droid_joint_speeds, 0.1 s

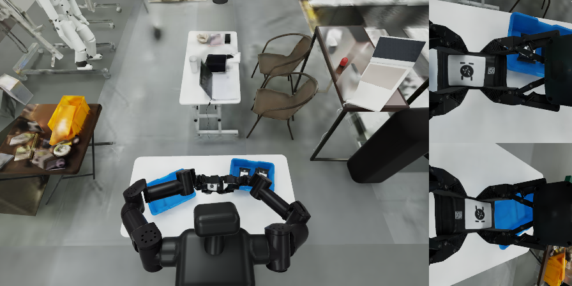R joints -33 -37 56 -87 -6 8 45, 441 -12 185, 13 73 -66, 98 1 20, 59. L joints -63 37 -88 -107 23 54 -27, 441 31 186, 20 -34 -92, -98 -1 -21, 58. Camera -114 -18 1574, 54 1 -84, -1 -100 -2

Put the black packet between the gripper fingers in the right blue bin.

[0.00, 0.00, 0.00, 0.00, 0.00, 0.00, 0.01, 0.60, 0.00, 0.00, 0.00, 0.00, 0.00, 0.00, 0.00, 0.57]
